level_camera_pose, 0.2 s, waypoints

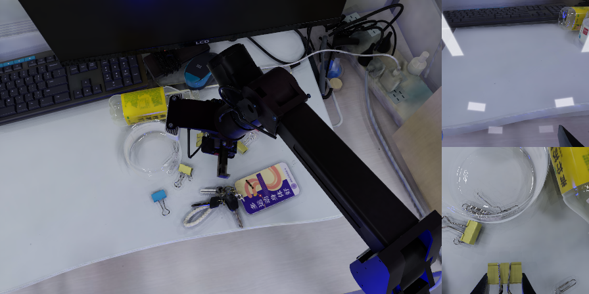R -33 693 305, -47 88 9, 6 -7 100, 24. L -313 711 9, -11 24 97, 99 -5 12, 88. Camera 764, -1 92 38, 100 1 0
R492673326453588509506493600024 L422678252489524597599495512088

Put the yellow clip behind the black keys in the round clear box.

R488668325452586517525495597000
